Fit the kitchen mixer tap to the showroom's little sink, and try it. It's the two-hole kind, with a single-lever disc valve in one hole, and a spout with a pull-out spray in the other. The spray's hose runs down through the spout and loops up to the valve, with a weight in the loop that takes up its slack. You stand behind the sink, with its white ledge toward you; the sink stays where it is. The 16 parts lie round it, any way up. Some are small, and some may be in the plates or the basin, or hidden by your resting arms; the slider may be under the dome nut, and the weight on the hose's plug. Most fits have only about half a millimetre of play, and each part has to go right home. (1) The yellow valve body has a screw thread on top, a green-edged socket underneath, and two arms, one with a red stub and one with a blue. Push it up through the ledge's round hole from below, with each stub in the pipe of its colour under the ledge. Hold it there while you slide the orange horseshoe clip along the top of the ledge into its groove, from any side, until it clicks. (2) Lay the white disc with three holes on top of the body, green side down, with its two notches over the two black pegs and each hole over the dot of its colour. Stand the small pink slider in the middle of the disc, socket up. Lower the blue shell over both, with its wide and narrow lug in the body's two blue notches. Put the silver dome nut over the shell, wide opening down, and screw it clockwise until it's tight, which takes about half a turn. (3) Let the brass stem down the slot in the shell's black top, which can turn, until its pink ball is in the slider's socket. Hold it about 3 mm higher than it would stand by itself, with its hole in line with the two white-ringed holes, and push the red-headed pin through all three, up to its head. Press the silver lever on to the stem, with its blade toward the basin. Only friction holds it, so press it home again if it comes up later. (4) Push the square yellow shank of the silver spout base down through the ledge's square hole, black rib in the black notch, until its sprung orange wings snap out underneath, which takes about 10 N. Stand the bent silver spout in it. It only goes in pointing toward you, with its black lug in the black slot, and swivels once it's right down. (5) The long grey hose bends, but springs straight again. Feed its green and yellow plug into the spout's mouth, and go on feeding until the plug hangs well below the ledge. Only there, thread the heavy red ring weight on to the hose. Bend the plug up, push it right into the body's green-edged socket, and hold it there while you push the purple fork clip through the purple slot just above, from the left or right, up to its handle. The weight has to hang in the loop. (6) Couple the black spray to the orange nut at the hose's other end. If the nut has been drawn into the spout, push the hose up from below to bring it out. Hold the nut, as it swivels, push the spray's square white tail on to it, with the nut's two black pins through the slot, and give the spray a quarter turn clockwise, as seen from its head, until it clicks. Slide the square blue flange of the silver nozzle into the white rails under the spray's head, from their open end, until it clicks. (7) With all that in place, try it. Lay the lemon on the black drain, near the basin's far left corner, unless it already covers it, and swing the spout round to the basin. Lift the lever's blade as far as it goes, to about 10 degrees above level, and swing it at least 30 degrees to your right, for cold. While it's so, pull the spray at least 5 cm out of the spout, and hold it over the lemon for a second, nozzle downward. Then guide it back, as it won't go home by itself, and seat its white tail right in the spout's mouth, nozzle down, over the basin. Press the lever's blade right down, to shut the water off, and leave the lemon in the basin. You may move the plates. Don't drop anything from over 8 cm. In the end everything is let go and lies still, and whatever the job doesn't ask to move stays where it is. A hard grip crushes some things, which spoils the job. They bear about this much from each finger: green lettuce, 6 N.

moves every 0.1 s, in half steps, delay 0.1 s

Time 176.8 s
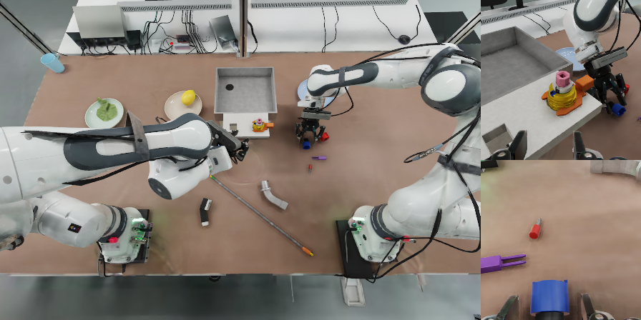C570 R580731354491565425401501513057e639607335 L501663333553553566578500437042e383565255

hold
hold
hold
hold
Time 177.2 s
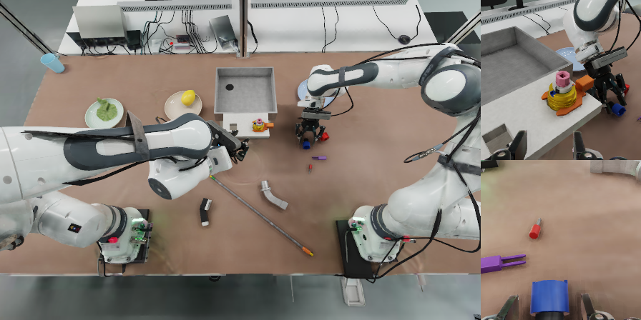C570 R580731354491565425401501512057e639607335 L501663333553553566578500437042e383565255

hold
hold
hold
hold
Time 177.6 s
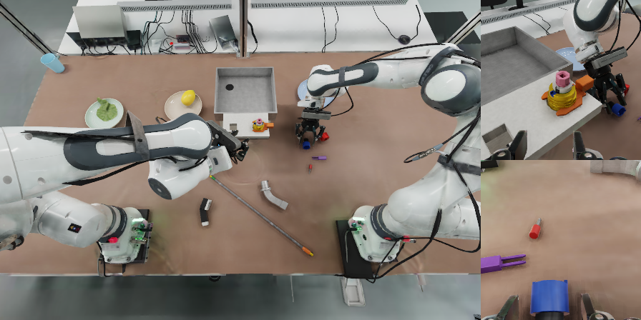C570 R580731354491565425401501512057e639607335 L501663333553553566578500437042e383565255

hold
hold
hold
hold
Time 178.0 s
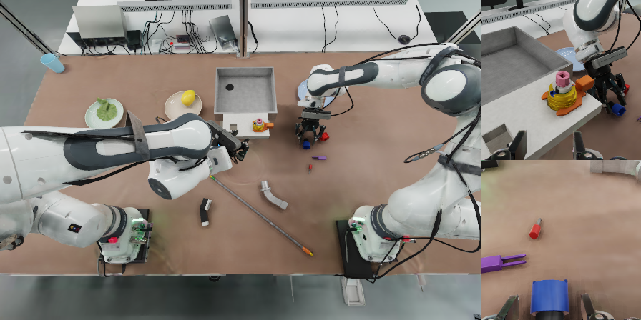C570 R580731354491565425401501512057e639607335 L501663333553553566578500437042e383565255

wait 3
R503500499500500500460
R503500499499500502460
R501500498499500502460
R501500498499500502460
